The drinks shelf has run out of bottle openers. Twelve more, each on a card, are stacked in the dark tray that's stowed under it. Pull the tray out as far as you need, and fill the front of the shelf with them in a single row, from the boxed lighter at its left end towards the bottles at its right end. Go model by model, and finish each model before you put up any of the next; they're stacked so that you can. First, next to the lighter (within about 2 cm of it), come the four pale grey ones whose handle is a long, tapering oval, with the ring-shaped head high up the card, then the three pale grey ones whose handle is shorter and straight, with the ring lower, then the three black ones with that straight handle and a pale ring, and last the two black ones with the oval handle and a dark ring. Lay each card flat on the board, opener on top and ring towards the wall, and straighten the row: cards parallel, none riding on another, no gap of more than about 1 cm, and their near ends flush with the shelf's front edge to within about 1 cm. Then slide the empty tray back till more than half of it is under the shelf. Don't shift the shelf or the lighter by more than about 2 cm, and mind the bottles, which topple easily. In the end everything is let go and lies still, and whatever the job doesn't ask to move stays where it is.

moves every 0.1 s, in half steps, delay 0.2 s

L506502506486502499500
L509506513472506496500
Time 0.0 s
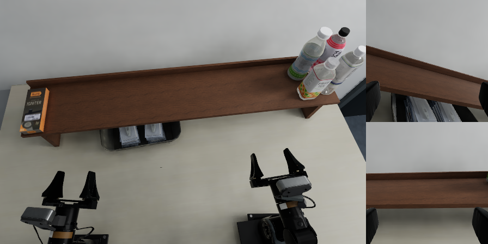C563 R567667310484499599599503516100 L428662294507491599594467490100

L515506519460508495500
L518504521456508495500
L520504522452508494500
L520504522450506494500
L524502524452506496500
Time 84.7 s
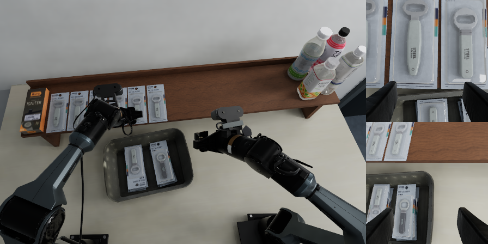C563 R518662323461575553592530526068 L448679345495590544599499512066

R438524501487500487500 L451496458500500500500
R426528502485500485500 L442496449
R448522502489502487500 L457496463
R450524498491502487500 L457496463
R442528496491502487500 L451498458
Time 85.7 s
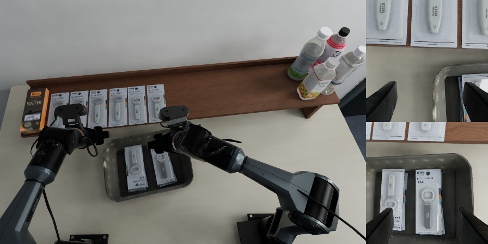C563 R491672321473588538595520522068 L425679328495590543599499514066

R455530490497504490500 L459498461
R457532489499504490500 L459500461
R451536484499502490500 L453500454498502500500
R441540481501502488500 L442502445
R457532485501502490500 L461500457
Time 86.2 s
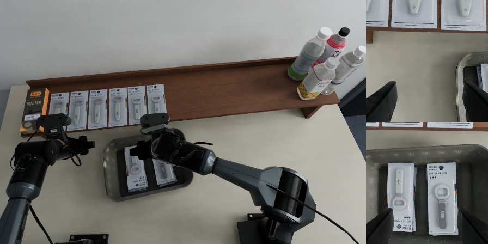C563 R479679318478591536597515520068 L415679320494590544599500513066

R459534483501502492500 L463502457
R457534481503502492500 L463502457
R455536481503504492500 L459502455
R461534481503502492500 L467502459
R479520488502502494500 L484502473498504500500
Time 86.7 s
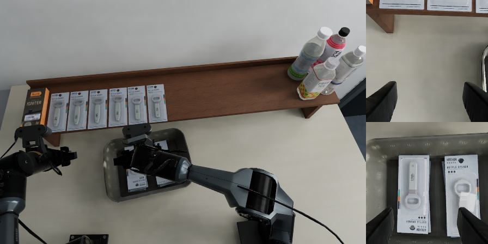C563 R467687314482592536597511520068 L403679311494590544599500514066

R485514493 L490502477
R486512497 L493502481
R486514497 L493500481
R488514495502502494500 L497500484
R490512495502502494500 L499500486
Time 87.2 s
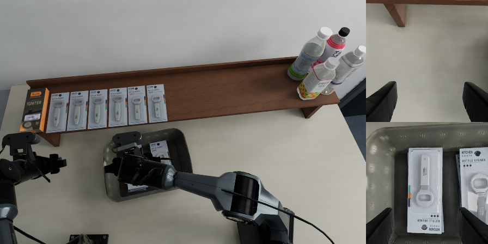C563 R461691311484592536598509520068 L397679307493590544599501513066

R492510497 L499502486
R492508497 L501502488
R494508500 L501502488
R496506500 L503500490
R500504502 L507500492
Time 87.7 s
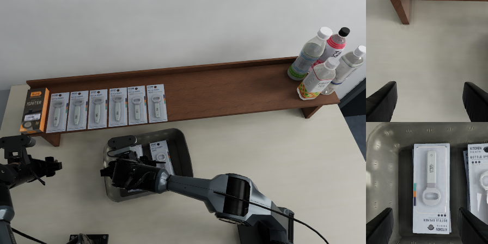C563 R458694309485592537598508520068 L395679305493590544599501513066

R504502502 L508500495
R506500504 L510500495
R506498504 L510500497
R506498504 L510500497
R506500504 L508502497
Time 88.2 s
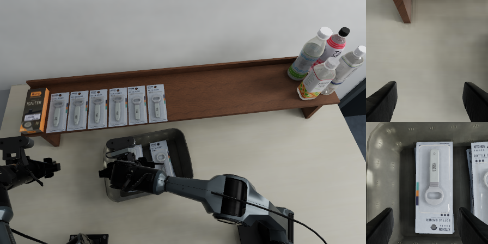C563 R457695308485592537598508520068 L394679304493590544599501513066

R506500504 L506502498
L504502498
hold
hold
hold
